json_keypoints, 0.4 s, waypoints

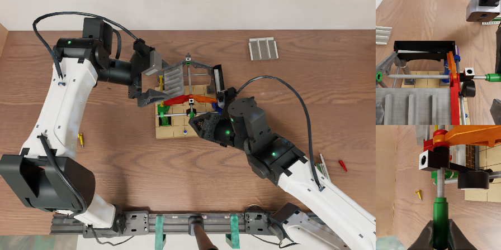R 271 11 211, 45 71 -54, 3 -61 -79, 11. L 367 88 267, 8 -87 -49, -100 -9 0, 92. Camera 62 32 784, 33 -1 -94, 0 -100 0
{"right": {"points": [217.4, -74.5, 275.9, 270.7, 20.7, 223.6, 271.7, 1.6, 199.1]}, "left": {"points": [357.0, 192.4, 325.0, 310.8, 83.1, 266.3, 422.2, 93.0, 266.9]}}

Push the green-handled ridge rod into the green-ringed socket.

{"right": {"points": [219.8, -73.9, 274.6, 273.1, 18.7, 219.2, 274.1, 6.5, 203.3]}, "left": {"points": [358.3, 192.6, 324.1, 310.5, 83.4, 266.2, 422.6, 92.0, 266.6]}}
